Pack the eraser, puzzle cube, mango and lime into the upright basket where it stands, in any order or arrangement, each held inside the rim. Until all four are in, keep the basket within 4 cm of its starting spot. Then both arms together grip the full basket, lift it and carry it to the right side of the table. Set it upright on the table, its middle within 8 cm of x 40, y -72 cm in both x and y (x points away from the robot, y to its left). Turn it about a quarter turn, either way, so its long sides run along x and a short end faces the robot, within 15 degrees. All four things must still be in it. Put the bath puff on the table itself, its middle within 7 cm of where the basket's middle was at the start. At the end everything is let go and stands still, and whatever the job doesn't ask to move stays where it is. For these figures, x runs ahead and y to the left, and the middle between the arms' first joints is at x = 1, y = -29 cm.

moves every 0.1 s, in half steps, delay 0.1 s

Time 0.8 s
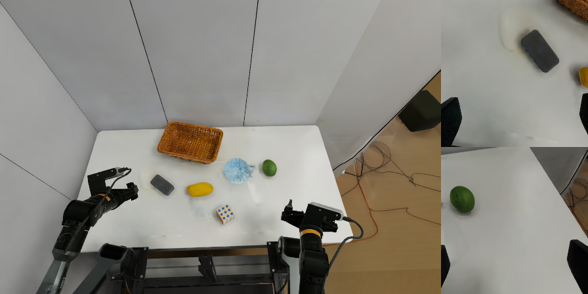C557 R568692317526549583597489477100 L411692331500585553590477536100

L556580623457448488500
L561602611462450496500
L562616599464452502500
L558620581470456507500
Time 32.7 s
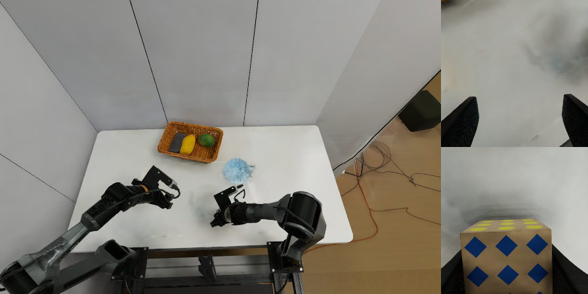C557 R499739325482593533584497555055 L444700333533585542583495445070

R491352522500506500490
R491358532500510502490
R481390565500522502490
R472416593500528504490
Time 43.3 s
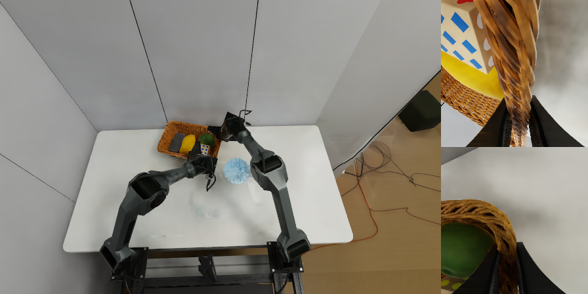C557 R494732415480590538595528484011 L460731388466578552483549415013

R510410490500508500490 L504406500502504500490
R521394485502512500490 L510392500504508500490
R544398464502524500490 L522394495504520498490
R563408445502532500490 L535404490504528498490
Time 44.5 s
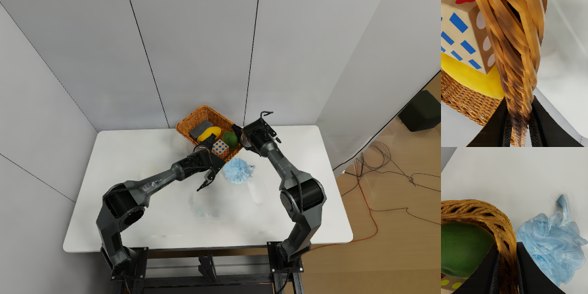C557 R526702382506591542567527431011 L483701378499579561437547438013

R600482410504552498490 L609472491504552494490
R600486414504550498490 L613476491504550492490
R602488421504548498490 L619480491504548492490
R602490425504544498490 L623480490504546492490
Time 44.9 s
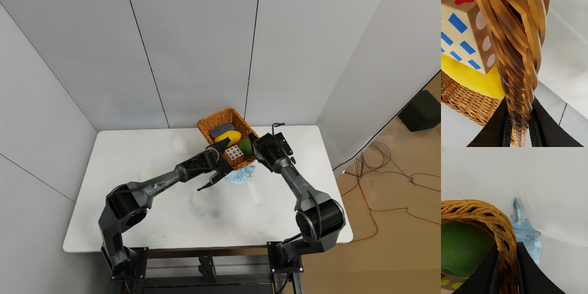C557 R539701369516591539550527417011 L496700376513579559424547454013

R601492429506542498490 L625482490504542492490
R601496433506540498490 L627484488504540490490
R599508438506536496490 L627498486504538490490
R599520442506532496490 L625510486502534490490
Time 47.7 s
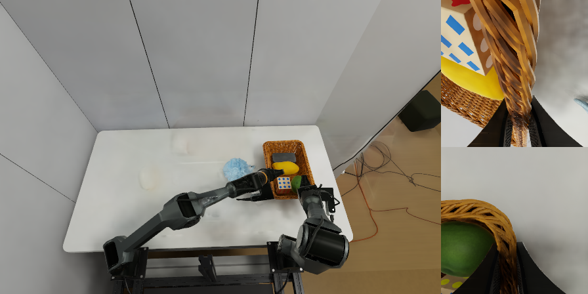C557 R586733341534589530509528404011 L550733366540578548413548495012

R502506498 L506496498
R502506498 L506496498
R502506498 L506496498
R500508498 L504496498
R500506498 L504496498
R500508498 L504496498
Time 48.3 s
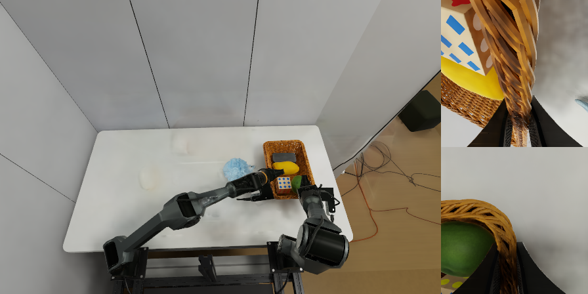C557 R586733341534589530509528405011 L551733366541578548413549495012

R500508498 L502498498
R500508498
R500508498
R500508498
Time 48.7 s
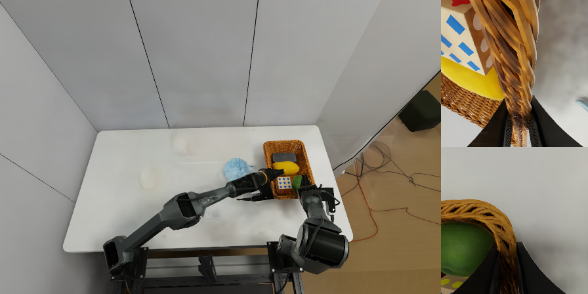C557 R586733341534589530509528405011 L551733366541578548413549495012

R500508498500502502534 L500498500498498498540
R498508498500502502534 L500498500498498498540
R498506498500500502526 L496502500504504506540
R500504496498494498506 L484508503511510521540
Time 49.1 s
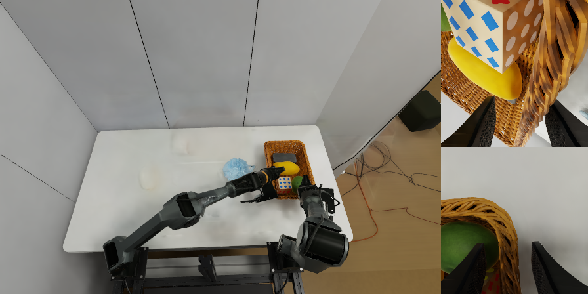C557 R586734341533589530504530405044 L553732365547576546420558485055

R500502496498494498500 L482510505513512523540
R500502496498494498500 L484510503511512521529
L488510501509510516512
L494506500506506510500
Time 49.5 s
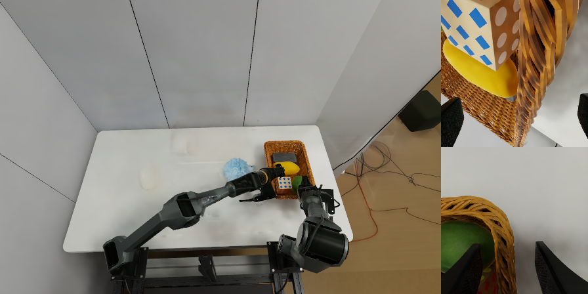C557 R586734341533590530507529405044 L551732366543577547415553491098

L496506500504504506500
L500504498
hold
R494476494 L492480492496498500500
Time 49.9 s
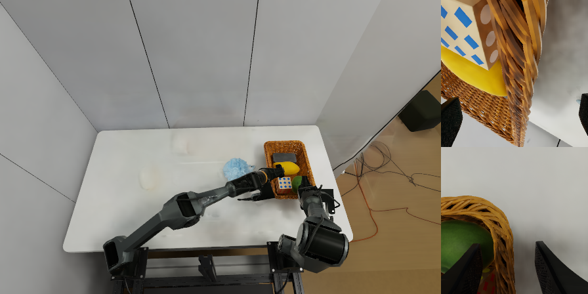C557 R586734341533589530508529405044 L551732366542577548414551493098

R487452487 L481456487494494498500
R481420477 L459436488482478491500
R477400473 L444422493471462483500
R479406477 L432440505455442474500
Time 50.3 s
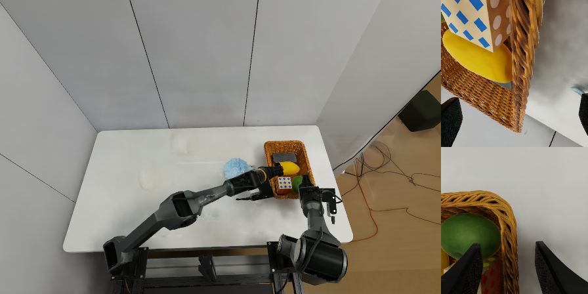C557 R584722338534589531507530405044 L546722364540579546418553480098

R481422481 L423464515445430469500
R487454487 L417490524441420467500
R492476494 L415504524439416467500
R494488498 L419508518439414469500
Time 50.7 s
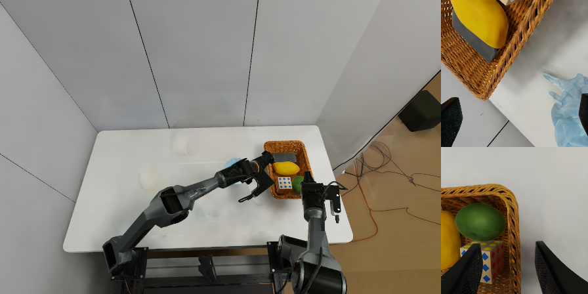C557 R582716336533589530507529405044 L534718368536585539445553435098

R496490500 L423504513441414469500
R496490500 L426500509443414469500
R498490500 L428498505443414469500
R498492502 L430496501443412469500
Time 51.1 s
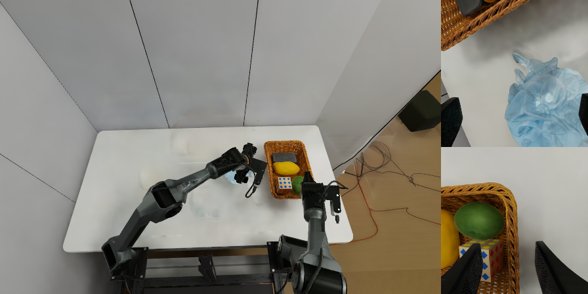C557 R582715336533589530507529405044 L522717370533590529490534407098

R498496502 L430494499443412471500
L434494495447416476500
L440492491449420478500
L452494490459434482500
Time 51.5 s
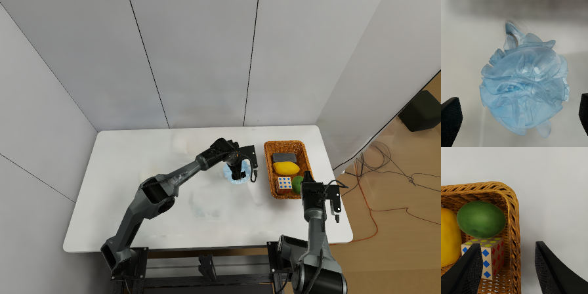C557 R582714336533589530508529405044 L512716371533592520535508407098

L462494490467446484500
L478498493478466491500
L488500495486482493500
L494500498492492496500
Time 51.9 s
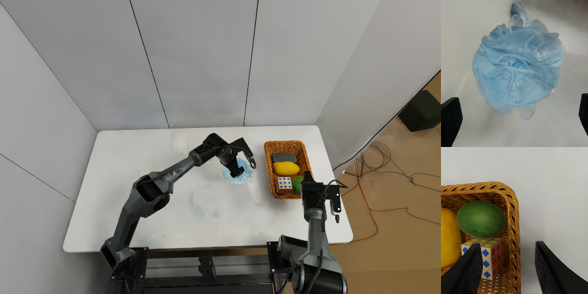C557 R582714336533589530507529405044 L509715370534593517550498414098

L496500500496494498500
L496500500496494498500
L496500500496494498500
L496500500
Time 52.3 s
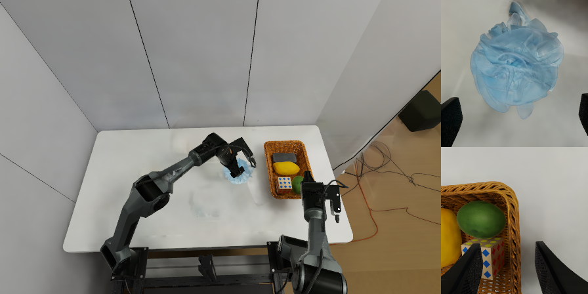C557 R582714336533589530507529405044 L509715370534593517552496414098

L496500500
hold
hold
hold
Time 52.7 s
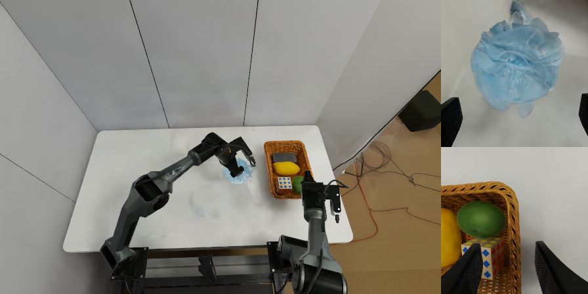C557 R582714336533589530507529405044 L508715370534593516553495415098

hold
L506508504
L510516506
L521532515
L531548521
L535564524
L535572524
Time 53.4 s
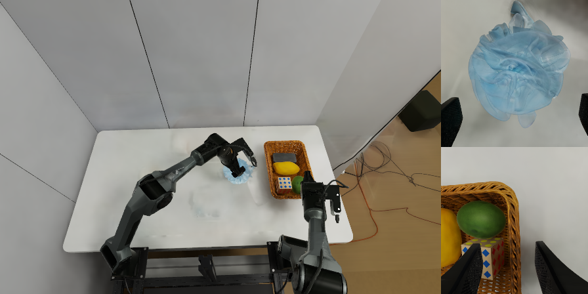C557 R582714336533589530507529405044 L510721372533593515553495415098

L529574521
L525572517504500496500
L519560513504502496500
L516552509
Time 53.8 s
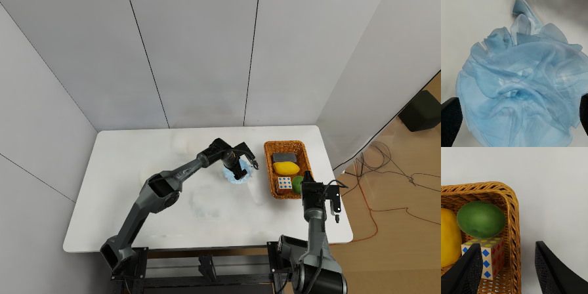C557 R582714336533589530507529405044 L513732374533593515554495416098

L512538505
L508526502
L508516502
L508512502
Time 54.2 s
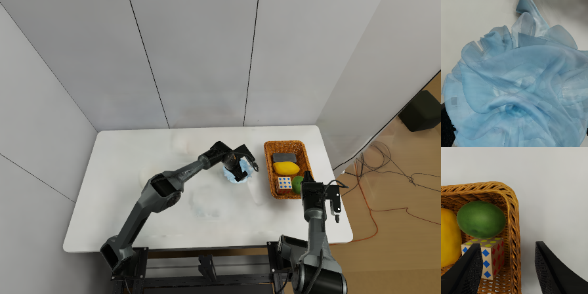C557 R582714336533589530507529405044 L513736375534593515554494416098

L508510502
L506512502
L506510500
L506508500
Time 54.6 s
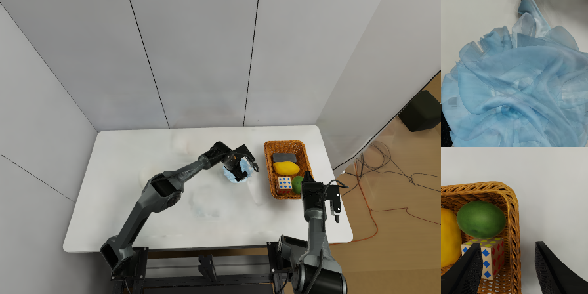C557 R582714336533589530507529405044 L514736375534593516553495416098

L504506498
L502504498
L502502498
hold
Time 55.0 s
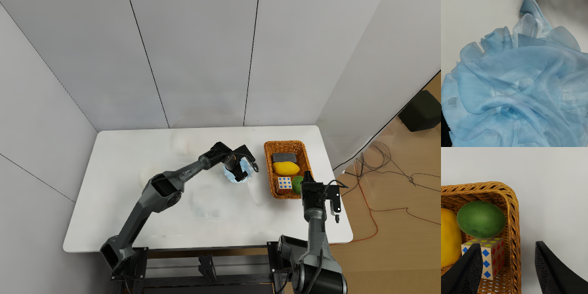C557 R582714336533589530507529405044 L514737375534593516553495415099

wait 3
L500500498500500500460
L500500498500500500460
L500500498500500500460
L500500498500500500460
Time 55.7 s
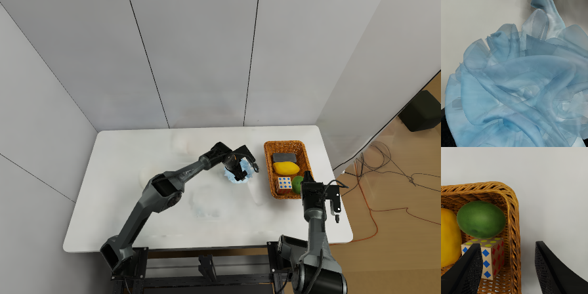C557 R582714336533589530507529405044 L514737375534593516553495415088

L500500498500498500460
hold
hold
hold
hold
